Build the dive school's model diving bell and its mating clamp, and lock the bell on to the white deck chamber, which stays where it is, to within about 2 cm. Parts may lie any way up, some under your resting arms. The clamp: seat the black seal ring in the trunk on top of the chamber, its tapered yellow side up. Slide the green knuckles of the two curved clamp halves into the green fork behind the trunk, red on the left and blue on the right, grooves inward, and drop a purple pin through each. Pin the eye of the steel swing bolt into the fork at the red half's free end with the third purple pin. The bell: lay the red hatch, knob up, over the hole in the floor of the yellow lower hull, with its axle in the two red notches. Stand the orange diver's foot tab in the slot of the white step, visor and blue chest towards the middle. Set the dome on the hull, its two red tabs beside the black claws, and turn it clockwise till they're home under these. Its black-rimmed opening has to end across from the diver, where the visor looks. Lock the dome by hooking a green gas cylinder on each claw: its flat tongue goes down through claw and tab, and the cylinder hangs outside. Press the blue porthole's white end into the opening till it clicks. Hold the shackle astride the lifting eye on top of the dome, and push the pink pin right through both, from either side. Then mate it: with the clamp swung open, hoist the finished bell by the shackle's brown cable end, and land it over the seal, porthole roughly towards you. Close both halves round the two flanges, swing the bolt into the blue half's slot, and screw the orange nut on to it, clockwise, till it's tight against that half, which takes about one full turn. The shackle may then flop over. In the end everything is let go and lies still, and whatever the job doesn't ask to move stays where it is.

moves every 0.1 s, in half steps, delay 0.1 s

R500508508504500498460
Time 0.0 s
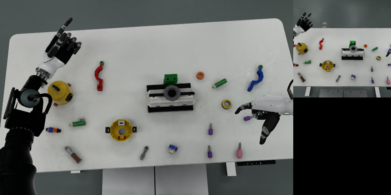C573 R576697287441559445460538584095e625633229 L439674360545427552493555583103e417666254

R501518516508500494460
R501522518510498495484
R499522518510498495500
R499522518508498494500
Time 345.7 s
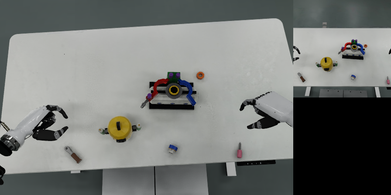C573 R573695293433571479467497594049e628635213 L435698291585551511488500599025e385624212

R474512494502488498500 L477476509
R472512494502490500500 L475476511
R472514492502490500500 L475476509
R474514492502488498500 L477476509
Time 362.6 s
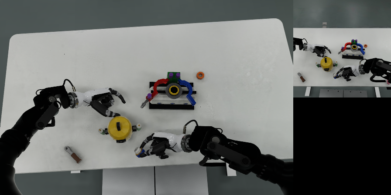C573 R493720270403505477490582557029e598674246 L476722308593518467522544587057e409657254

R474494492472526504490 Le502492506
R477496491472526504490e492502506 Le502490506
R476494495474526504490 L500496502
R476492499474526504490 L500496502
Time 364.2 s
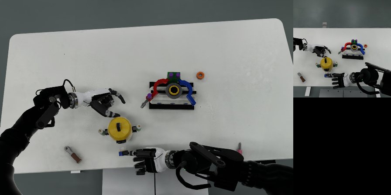C573 R479718267406500535500600501029e590679247 L476722308593518467522544587058e409656254

R499500516
R499502512
R498502506
R498502504
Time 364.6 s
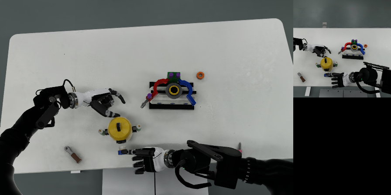C573 R479718270407500536500600501029e589677250 L476722308593518467522544587058e409656254

R498502504498502500490e499484518
R498502506e497480520
R497498514
R497502510500500502490
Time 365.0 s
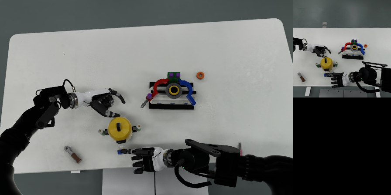C573 R479719270407500537501600500029e589675252 L476722308593518467522544587058e409656254

R498504506
R498504506498502500490
R498502504e495486514
R498500502e497486514
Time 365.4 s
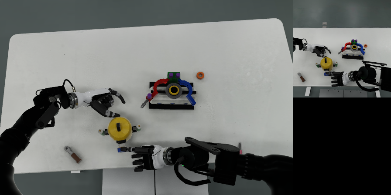C573 R479720271407501537500600499029e588674252 L476722308593518467522544587058e409656254

R500496508
R500498504
hold
hold
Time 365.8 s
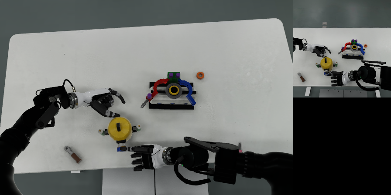C573 R479719272407500537500600500029e588673254 L476722308593518467522544587058e409656254

hold
hold
hold
R500500506
R500500508
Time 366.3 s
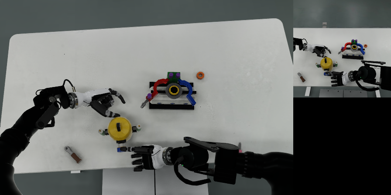C573 R479719272407500537500600500029e588673254 L476722308593518467522544587058e409656254

R498500508
R498498508
R498498508e497482516
R498498506e497480518
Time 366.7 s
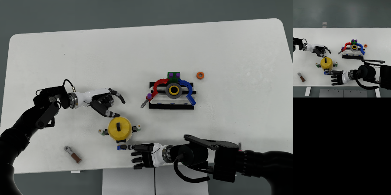C573 R478720273407500537500600499029e588672255 L476722308593518467522544587058e409656254

R499496514
R499498512
R500498508
R500498508
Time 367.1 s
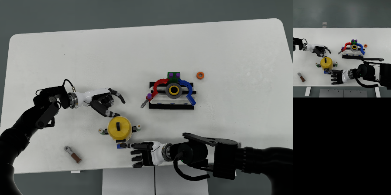C573 R478719275407500537500600499029e587670257 L476722308593518467522544587058e409656254

R500498508e497482514
R500498508e495480516
R501498512
R499498512
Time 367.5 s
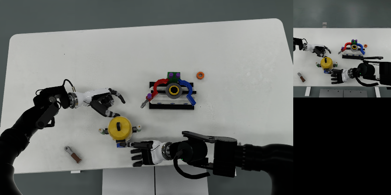C573 R478719276407500537500600499029e586667259 L476722308593519467522544587058e409656254

R499500510
R500500508
R502498506
R502498506
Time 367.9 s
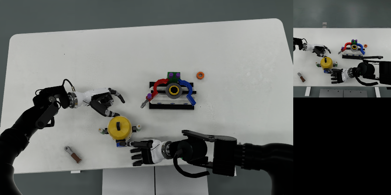C573 R478719276407500537500600499029e586667259 L476722309593519467522544587058e409656254

R502500506
R502500508
R502498506
R502498506
R502500506
R502500506
R500498506
R500498506
R502500506
R502500506502502500524
R502498506502502500524
R502500506502502500519
R500502496498500500505 L498502504
R500502496 L498502504
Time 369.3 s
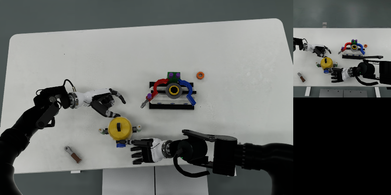C573 R478719278408500538500600500042e586667259 L476722308593518467523544587058e409656254

R498502496
R498500496
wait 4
R510500495 L492496506
R523500491 L483492509
R531502492 L479488511
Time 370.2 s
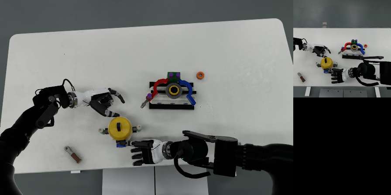C573 R480719276407500538500600499043e588667258 L475722309593518467522544587058e409656255

R531502492 L479486513
R522502495e516482503 L485490509
R518500499504496498500e511476509 L484488503
R518494505510494499500 L478484501
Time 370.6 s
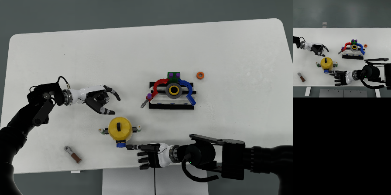C573 R484720274407500537500600499043e592665258 L471720310593518467522544587058e409655255

R522496503510492499500 L474482500502500502500
R522498501510492499500 L474482500
R522498503510494499500 L474482500504500502500
R522498499508494500500 L474482500
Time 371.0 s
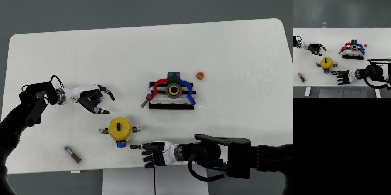C573 R488719274405499532501600506043e594662258 L466718310592520467521544587058e406652253

R516498501506496500500e508480506 L484486499
R512500503506496498500e504478508 L484484497504500502500
R510494509508494498500 L482482495e484472493
R512496507508492498500 L474480496506500502500e484470493
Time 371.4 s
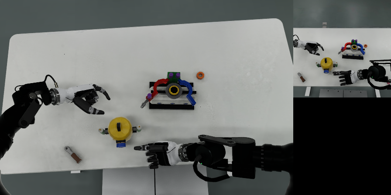C573 R490719273404498528501600509043e596659259 L463715309592521468521543588058e403650251

R514498505508492498500 L476478497506500504500
R514498505510492499500 L476478495506500504500
R514498505510494499500 L476478495506500504500
R514498503508494500500 L476478495
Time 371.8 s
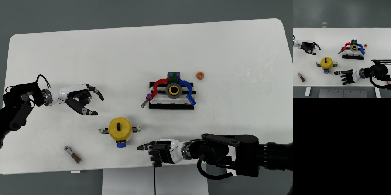C573 R493719273403498523501599515043e597656259 L458712308591525468520540589058e400645249

R510498503506494500500 L482484497504500502500
R512500505506494498500 L482484495504500502500
R512498505508494498500 L480480493506500502500
R514498505508494498500 L476478495506500504500
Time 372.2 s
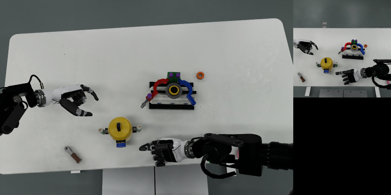C573 R495719273402497518501598520043e599654259 L453709306591528469519538591058e397642246

R514498503508492498500 L476478495506500504500
R514498503508492498500 L476480495
R514498505508494498500 L476480495506500502500
R514500505508494498500 L476478493506500504500
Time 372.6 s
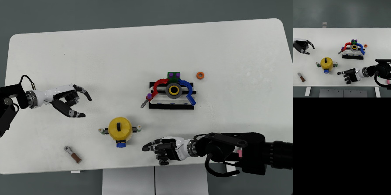C573 R497719273401497512500597525043e600653259 L448705305590532470518536592058e394638243

R512500503508494500500 L482480495
R512498503508494500500 L482480497504500502500
R514498505508494498500 L480480495506500502500
R514498505508494498500 L478478495506500502500
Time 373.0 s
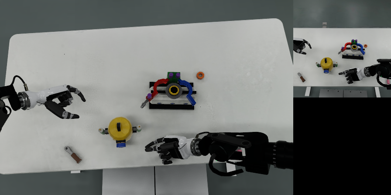C573 R500719273400497508499595530043e601651259 L444702303589535471517534593058e392636239

R512498503508492498500 L476478495506500502500
R512498503508492498500 L478476495506500502500
R514498505508494498500 L478478493506500504500e493476486
R514500503508494498500 L478478493506500504500e495476486
